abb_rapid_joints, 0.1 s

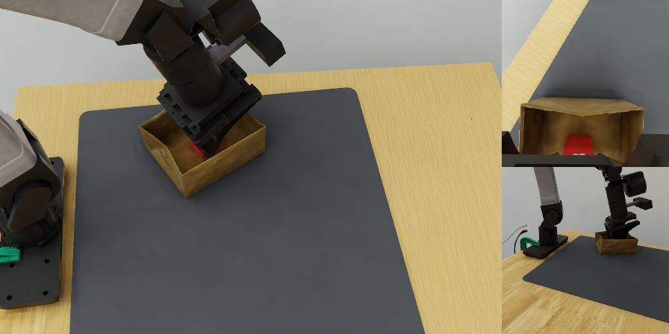R joints 24 78 38 -31 -2 -4, 211 95 26, 29 16 -94, 47 -88 -1, 44. Camera 211 -398 683, 8 56 -83, 99 -14 0
MoveAbsJ [23.8,78.3,38.4,-31.0,-1.6,-4.0], vmax, fine, tool0;
g_MoveTo 44.2;

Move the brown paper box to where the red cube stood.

MoveAbsJ [23.6,75.1,43.1,-37.1,-2.0,-4.0], vmax, fine, tool0;
g_MoveTo 44.5;
